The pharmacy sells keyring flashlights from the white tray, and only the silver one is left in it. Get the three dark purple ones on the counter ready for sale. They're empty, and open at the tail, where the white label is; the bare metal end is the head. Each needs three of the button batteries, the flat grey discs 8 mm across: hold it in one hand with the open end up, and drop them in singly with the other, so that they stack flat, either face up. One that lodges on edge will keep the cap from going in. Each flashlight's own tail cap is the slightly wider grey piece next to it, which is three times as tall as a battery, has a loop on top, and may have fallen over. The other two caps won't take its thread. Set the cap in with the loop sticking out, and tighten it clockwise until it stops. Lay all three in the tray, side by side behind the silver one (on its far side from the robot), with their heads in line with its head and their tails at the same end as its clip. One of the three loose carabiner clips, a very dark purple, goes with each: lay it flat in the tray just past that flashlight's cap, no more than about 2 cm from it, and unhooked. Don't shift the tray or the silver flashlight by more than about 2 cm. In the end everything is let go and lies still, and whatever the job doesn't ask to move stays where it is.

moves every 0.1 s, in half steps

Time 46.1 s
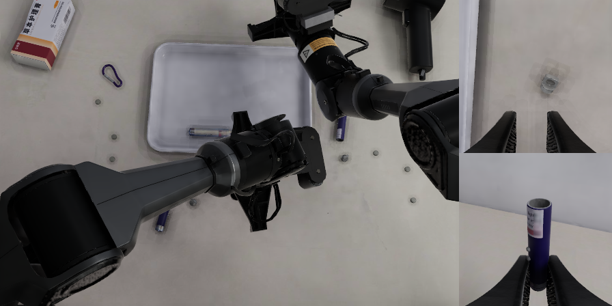C570 R523688389464520591593501537012 L507704310486598514508515401020

R497494505 L529524491488582542500
R499494504 L513514494491548526500
R499496504 L501506497495524516500
L496502499499508509500
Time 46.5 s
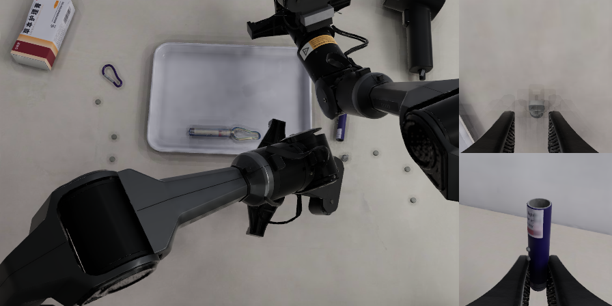C570 R522687389464520591593501537012 L510706310478597515479510403021

L496500499499502504500
L496500499
L497500497
L497500497
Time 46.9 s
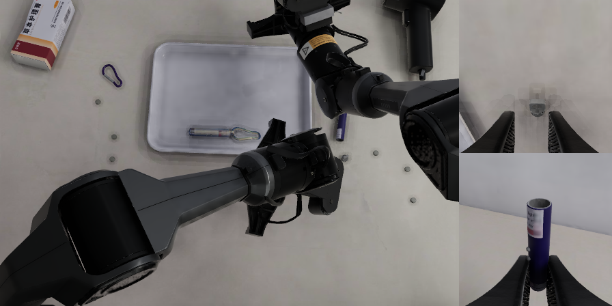C570 R522687389464520591593501537012 L510706310478596515478510403021

hold
hold
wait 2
L500510500500498500500
L502520499500494500500
